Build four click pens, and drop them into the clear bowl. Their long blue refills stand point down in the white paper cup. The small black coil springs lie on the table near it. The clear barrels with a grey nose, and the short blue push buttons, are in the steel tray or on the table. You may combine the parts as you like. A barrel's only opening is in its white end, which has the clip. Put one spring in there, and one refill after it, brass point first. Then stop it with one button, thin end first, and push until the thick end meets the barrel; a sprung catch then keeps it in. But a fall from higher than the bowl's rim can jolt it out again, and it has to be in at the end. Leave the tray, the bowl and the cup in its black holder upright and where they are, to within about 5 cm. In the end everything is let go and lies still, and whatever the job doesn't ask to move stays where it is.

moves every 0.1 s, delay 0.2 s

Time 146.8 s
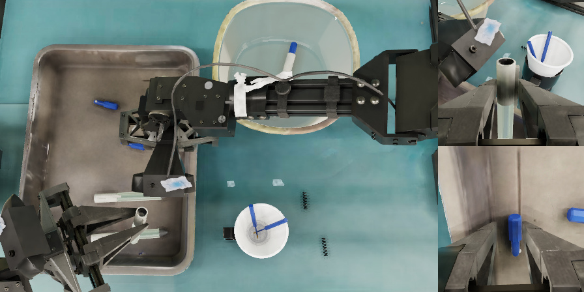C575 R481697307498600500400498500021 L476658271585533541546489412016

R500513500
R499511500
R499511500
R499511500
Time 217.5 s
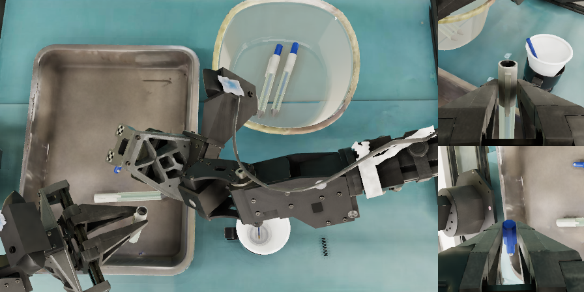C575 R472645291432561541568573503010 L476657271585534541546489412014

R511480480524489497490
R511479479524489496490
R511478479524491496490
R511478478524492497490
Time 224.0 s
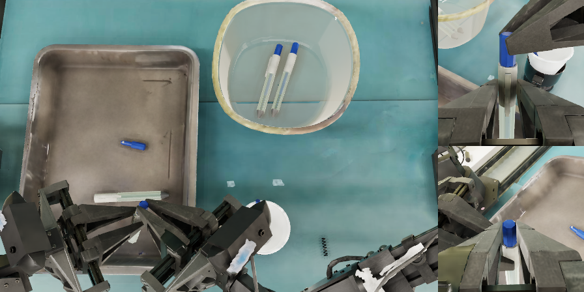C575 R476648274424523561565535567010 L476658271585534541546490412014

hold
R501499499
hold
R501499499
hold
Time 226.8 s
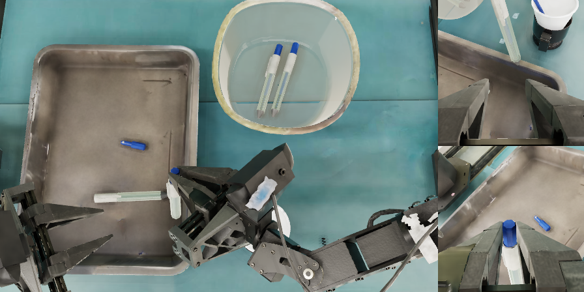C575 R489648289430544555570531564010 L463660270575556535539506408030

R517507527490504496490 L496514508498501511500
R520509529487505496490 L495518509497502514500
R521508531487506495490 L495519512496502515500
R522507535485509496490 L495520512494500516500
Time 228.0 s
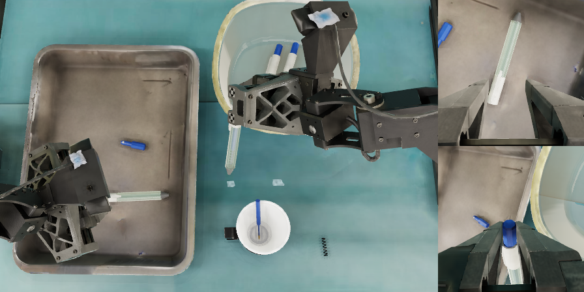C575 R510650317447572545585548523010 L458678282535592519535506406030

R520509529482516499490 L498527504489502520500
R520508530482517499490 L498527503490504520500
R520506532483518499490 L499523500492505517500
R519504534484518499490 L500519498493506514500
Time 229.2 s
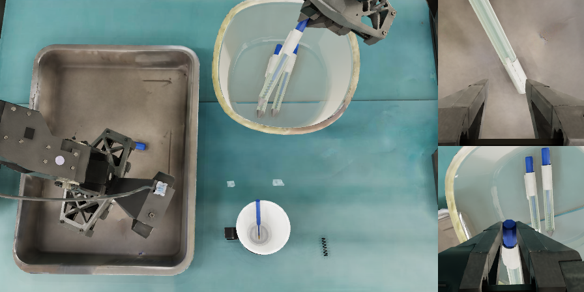C575 R535657348478595522587530460010 L457691285500600502443501418030

R503539514491496489490 L500502497499561501500
R500539510492495490490 L500503497499558501500
R498529507494496493490 L499503496499538501500
R496525505495497495490 L499502496499531500500
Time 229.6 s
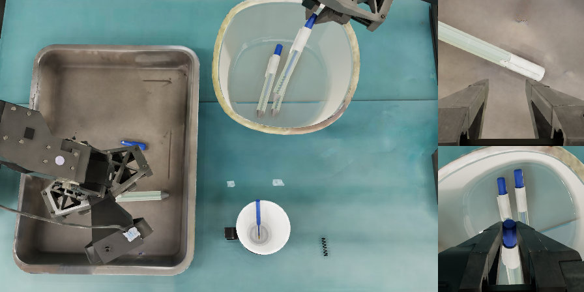C575 R537668351489599514592515463010 L457691285500600501404501471030

R496523505496497496490 L499503496499531500500
R496523505496497496490 L499502496499530500500
R497521504496498497490 L498502496499525501500
R497516504497499498490 L498502496499518501500
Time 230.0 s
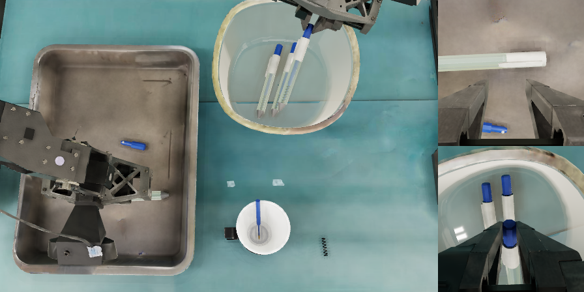C575 R537675351496600509595506469010 L458691285501600501401500515030

R497514505497499498490 L498502496499519501500
R496513505497500499490 L497503496499521501500
R497513505497500499490 L497503496499523501500
R497513504497500499490 L497503496499524501500
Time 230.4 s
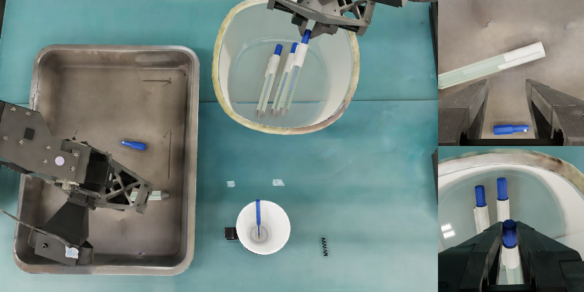C575 R537679351499600506596503472010 L458691285500600501408500540030

R497513504497500499490 L497502496499524501500
R497510504 L497502496499517501500
R497508504 L497502496499532501500
R496505504 L497502496499550501500
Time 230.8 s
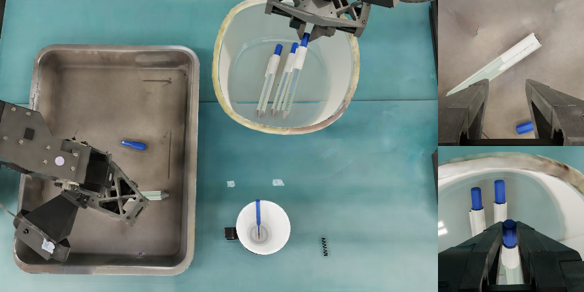C575 R538681351501600505596501473010 L458691285500600501421500561030

R497504505 L497502496499561501500
R497504505 L496502497499562501500
R497505504 L496502497499538501500
R497504503 L495502498499514501500
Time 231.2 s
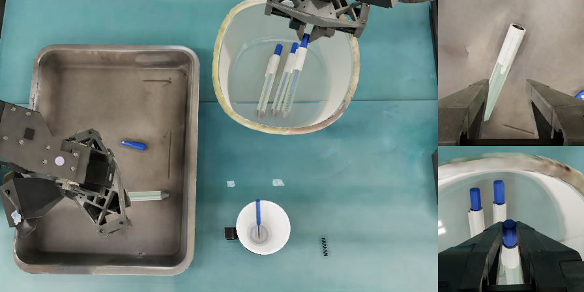C575 R537682352501600504596500473010 L458691284500600501487499599030

R498502502 L495502498
R499501501 L496502498
L496503498
L496502498
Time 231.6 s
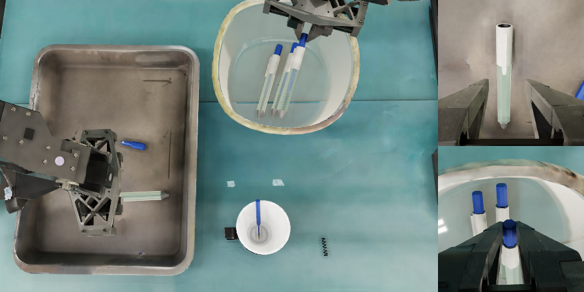C575 R537683352500600504596501472010 L458691284500600501495499600030

L496503499
L498501499
hold
hold
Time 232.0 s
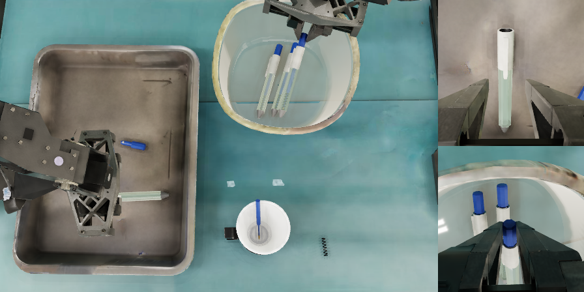C575 R537683352500600503596501472010 L457691284499600500495499600030

hold
R500499500500499499514 L497504500
R500500500500500499512 L494509500
R500492500500499499509 L492514499500501500500
R500485500 L491516499
R501471500 L493515499500502500500
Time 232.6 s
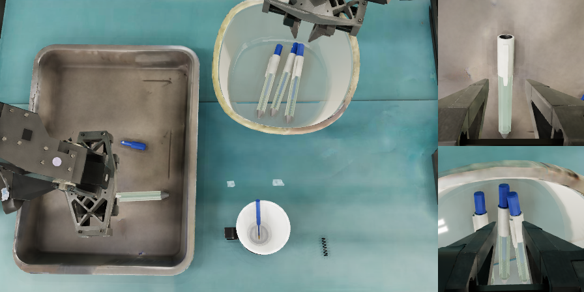C575 R537682352501600503596500472021 L455693284500600500495500600030

R500460500 L495514499
R500455500 L497512499
R501464486501500503500 L498511499
R502474471500501504500 L498511499
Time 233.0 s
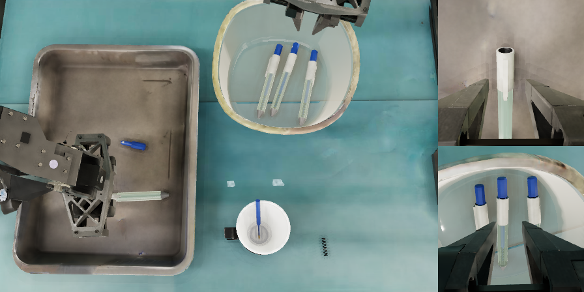C575 R537671352502600503596499472021 L454697284501600500496500600030

R502481464500500503500 L498510499
R504493457499499502500 L497508499
R506500455 L497506499
R507504454499499502500 L497505499
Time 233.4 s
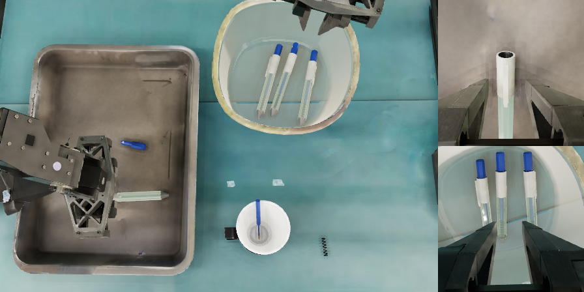C575 R537665343498600503596503471021 L454699284501600500496500600030

R505504467 L497504499
R505504468499498502500 L498504499
R507505463 L498503500
R506506455499498502500 L499502500
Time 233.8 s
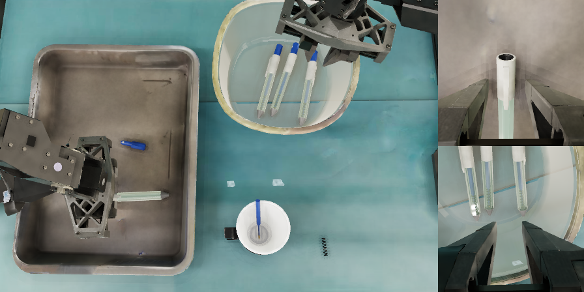C575 R539666331495600503596505472021 L454699284500600500496500600030

R505505467499497501500
R506506468499496501500 L500501500500500501470
R508507464499496501500 L500500500500500501470
R508507456499495502500 L501500500500500500484
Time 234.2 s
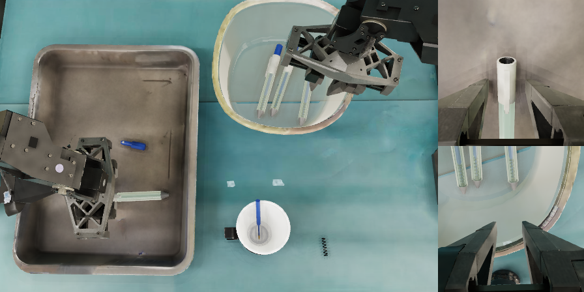C575 R540666318492600502596508474021 L454700284500600500496500600015

R506506467499496500500 L501499500500500500487
R507506468500495500500 L501499500500500500487
R509508464500494500500 L501499500500500500487
R509508456500492501500
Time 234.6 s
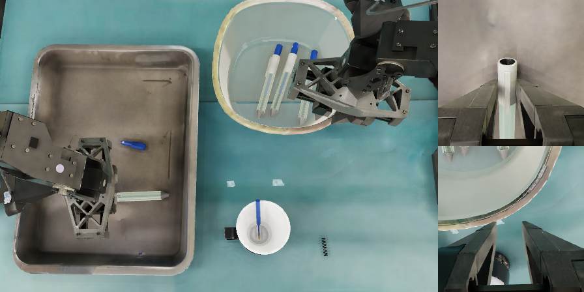C575 R541667307489599501597511478021 L454700284499600500496500600014

R507507469500494501500
R507508470500493500500 L501495500
R509509467501492500500 L502490500
R509509458501490501500 L501486500
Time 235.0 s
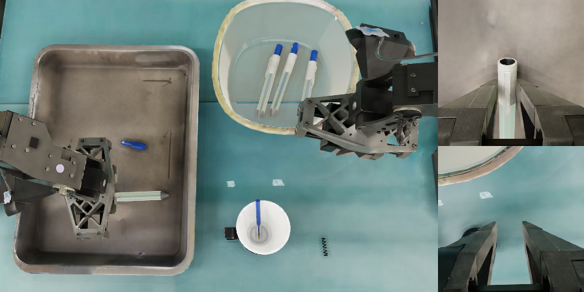C575 R542668295486599500598514486021 L453700284498600500496500600014

R508508469501493500500 L503488500
R508509471501492500500 L505479499
R509510467501491500500 L505470499
R510510459501488501500 L505464499
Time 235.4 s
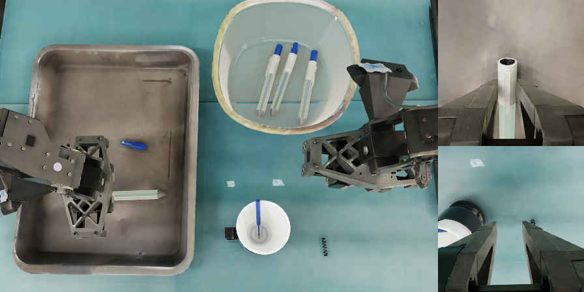C575 R543669283483599499598517495021 L452695284497600500496499600014

R509509471501491500500 L505473499
R508516475502493500500 L505480499
R508524474502494501500 L504483499
R510530467502493501500 L504482499
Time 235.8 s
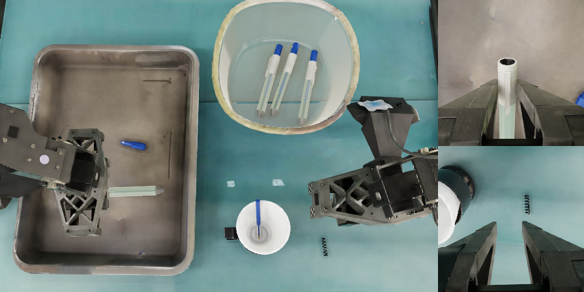C575 R544670274481598498598519503021 L452688284497600501496499600014

R509523478501494500500 L504486499
R508526489501497499500 L505491499
R506530496501499500500 L504494499
R507532496 L504494499
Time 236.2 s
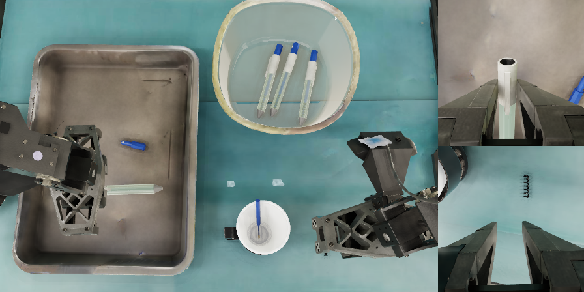C575 R545678265477597497597523508021 L452685284497600501496499600014

R507529496501499499500 L504495499
R508525497 L504495499
R508521499 L504496499
R508518499 L503497499
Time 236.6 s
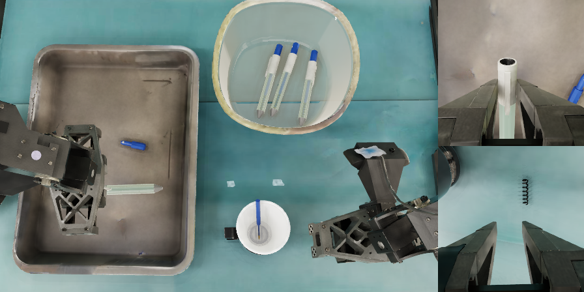C575 R544685263475597496597525507021 L453684284498600500496499600014

R508517501501500498500 L502498499
R508517501
R508517501
R509517501
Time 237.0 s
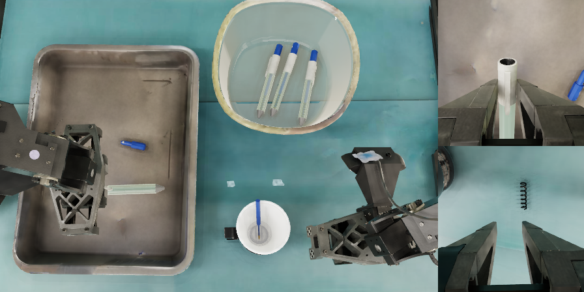C575 R544688263474597496596526507021 L453684284499600500496500600014

R509513501
R509511501
R508509501
R509508501
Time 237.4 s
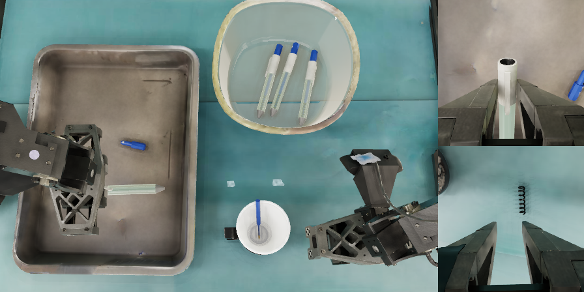C575 R544690263474597496596526506021 L453684284499600500496500600014

R509508501
R509508501
R506506501
R504503501
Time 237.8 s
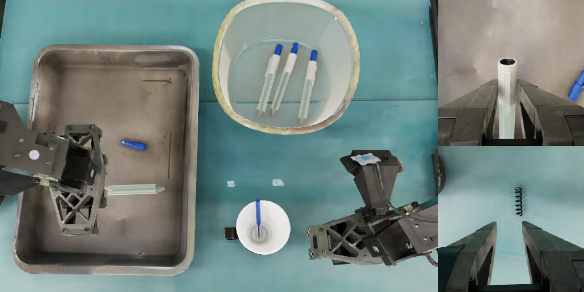C575 R546692263476597497597524507021 L453684284499600500496500600014

R502502501
hold
hold
hold
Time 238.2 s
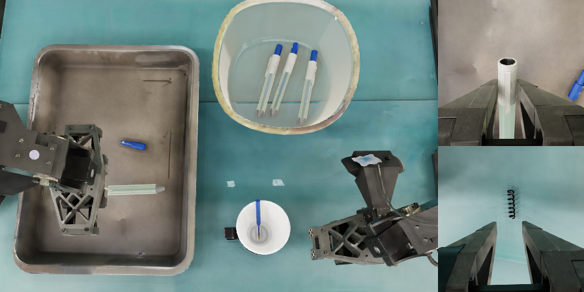C575 R546692263477597497597524508021 L454684284499600500496500600014

hold
R499502502
R499505503500499501500
R499505504
R498505505
R497506507
R497506507500499500500
R497506507
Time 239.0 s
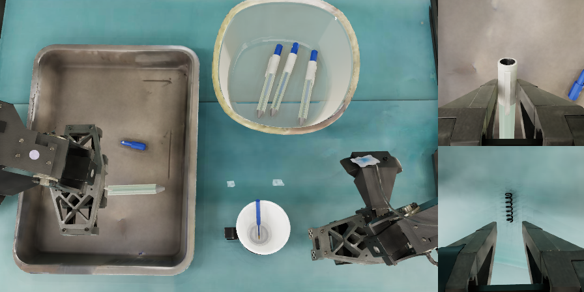C575 R546694264476597497597524509021 L454684284499600500496500600014

R497506507
R498506507
R498506506
R497507505
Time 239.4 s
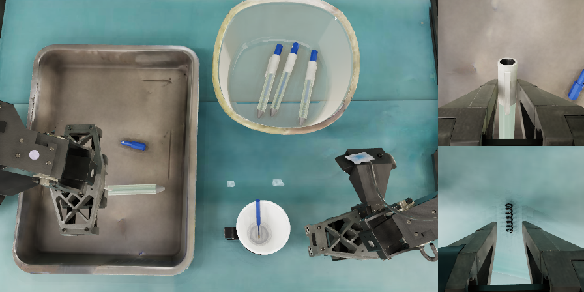C575 R546697266476597496596524511021 L454684284499600500496500600014

R497507504
R497506504
R498506504
R499504504
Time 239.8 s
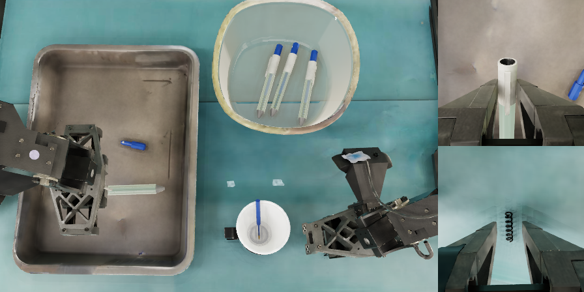C575 R545699266476597496596524510021 L454684284499600500496500600014

R499504503
R499503503
R498503503
R500500500500500500500
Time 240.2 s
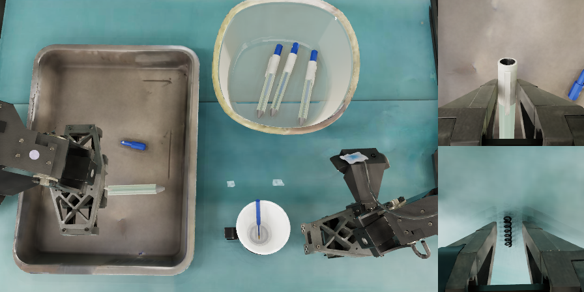C575 R545700266476597496596525511021 L454684284499600500496500600014

R500500500
hold
hold
R500501501500501500479
R500502501500501500478
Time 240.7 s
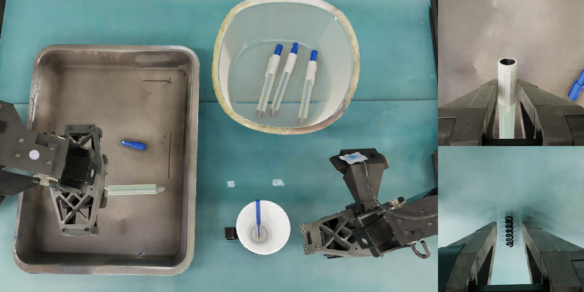C575 R545700266475597496596525511015 L454684284499600500496500600014

R500493501500500500491
R500485501500500500495
R499470500500500500495
R496458499499500502495
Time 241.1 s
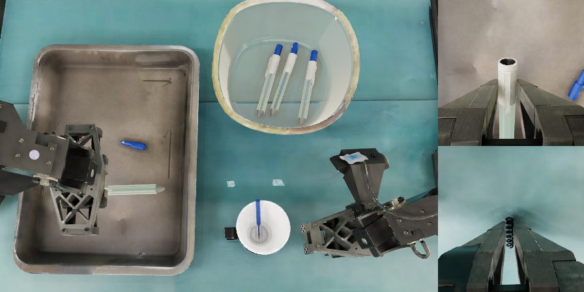C575 R546698267477597497597523511005 L454684284499600500496500600014

R494467498
R493481498
R493491498
R493493498
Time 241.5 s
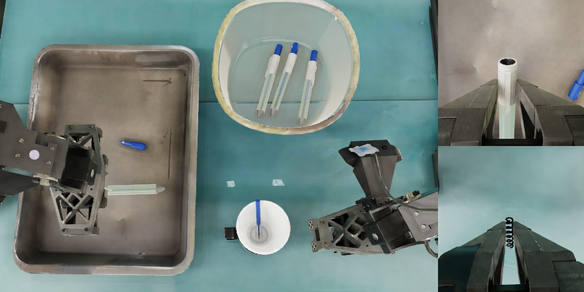C575 R547691267478597497597523511005 L454684284499600500496500600014

R493493498
R493493498
R494494499
R496496499
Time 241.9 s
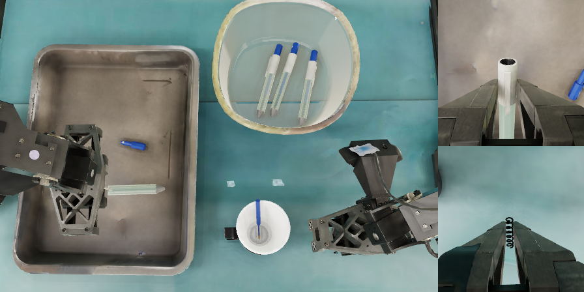C575 R546689266476597496596524511005 L454684284499600500496500600014

R498498500
hold
hold
hold
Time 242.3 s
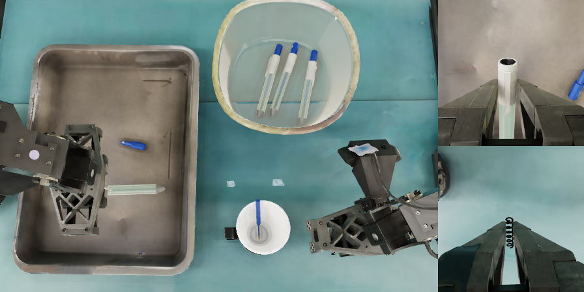C575 R545689266476597496596525511005 L454684284499600500496500600014

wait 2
L500501500500476500490
L500501501500452500490
L499501500500440500490
L499500500500438500490
L500500500500438500490
L500500500500438500490
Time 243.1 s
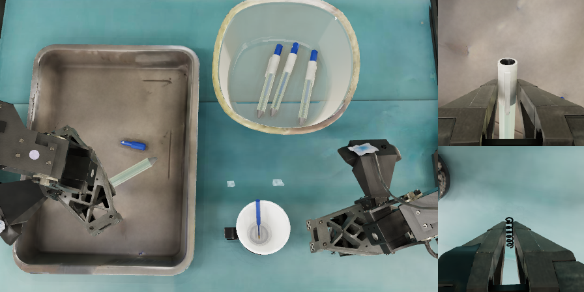C575 R545689266476597496596525511005 L454684284500600500432500574014

L501500499500438500490
L501501499500437500490
L501501499500437500490
L500501499500438501490
